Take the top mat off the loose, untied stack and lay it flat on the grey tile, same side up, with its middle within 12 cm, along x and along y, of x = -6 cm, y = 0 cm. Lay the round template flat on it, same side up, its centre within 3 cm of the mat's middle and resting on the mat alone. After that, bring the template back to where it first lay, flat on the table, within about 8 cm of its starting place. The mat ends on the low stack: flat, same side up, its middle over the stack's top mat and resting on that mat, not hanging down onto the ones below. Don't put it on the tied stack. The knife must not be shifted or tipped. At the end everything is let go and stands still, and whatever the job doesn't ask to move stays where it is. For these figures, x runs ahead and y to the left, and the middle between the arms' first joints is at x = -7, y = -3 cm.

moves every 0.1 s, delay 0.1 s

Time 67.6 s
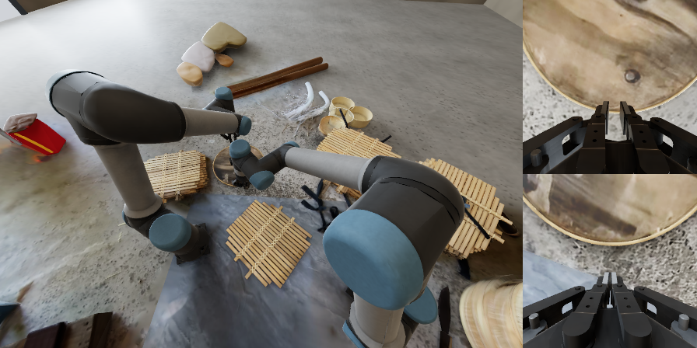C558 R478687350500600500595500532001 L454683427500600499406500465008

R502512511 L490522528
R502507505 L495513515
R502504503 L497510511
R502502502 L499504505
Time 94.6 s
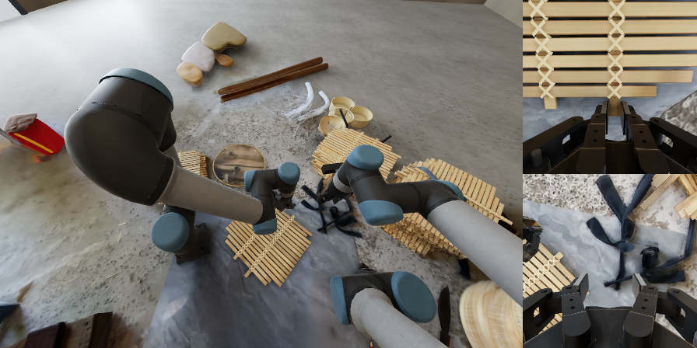C558 R565660318500600500599500514051 L521692329500600500426500567014

L478469545500484500490
L470473559500478500490
L460480567500473500490
L457482566500474500490
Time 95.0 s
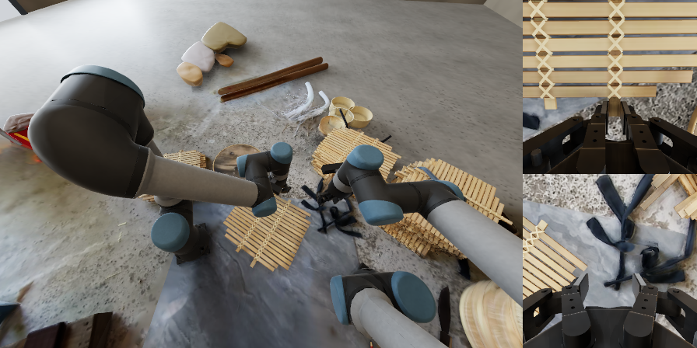C558 R565660318500600500599500514051 L513682345500600500414500550014

L451485562500475500490
L447487560500475500490
L442489554500475500490
L439489551500475500490
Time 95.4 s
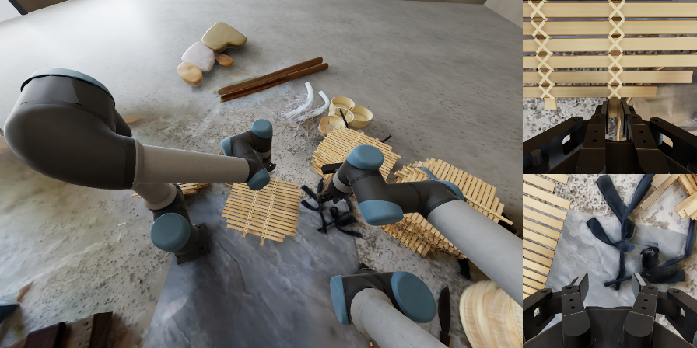C558 R565660318500600500599500514051 L496677368500600500402500521014

L434489545500475500490
L431489542500475501490
L428491535500475500490
L426492531500475500490
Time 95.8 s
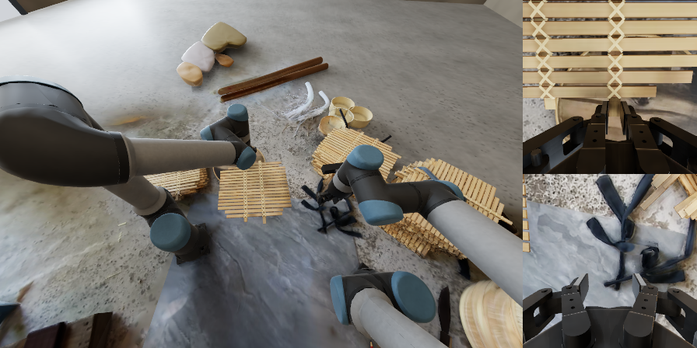C558 R565660318500600500599500514051 L472673384500600500400500490014

L423495524500475500490
L422497519500475501490
L420498512500475500490
L419499508500475500490
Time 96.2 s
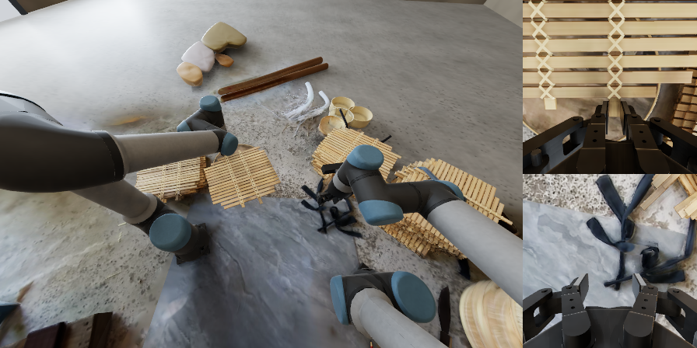C558 R565660318500600500599500514051 L445671393500600500408500460014

L418500501499475500490
L419501497499475500490
L419501490499475500490
L420501487499474499490
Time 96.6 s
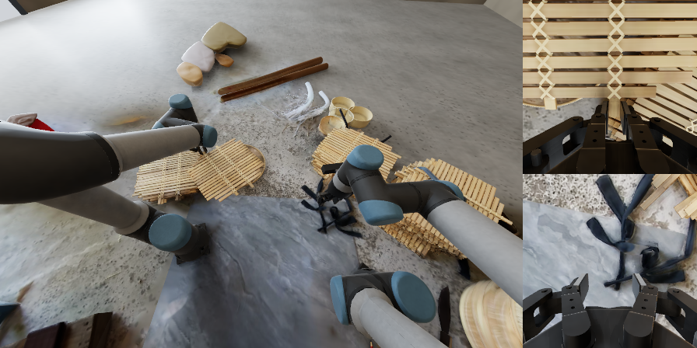C558 R565660318500600500599500514051 L416671394500600500425500434014

L422500481499474499490
L422501477499474499490
L424501471499474500490
L425503468499473500490
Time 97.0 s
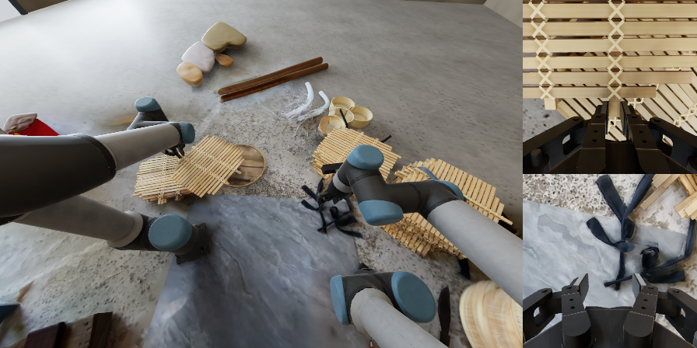C558 R565660318500600500599500514051 L388671388502600500450501413014

L429504463499473499490
L430505460500473499490
L433507455500473499490
L434509452499473499490
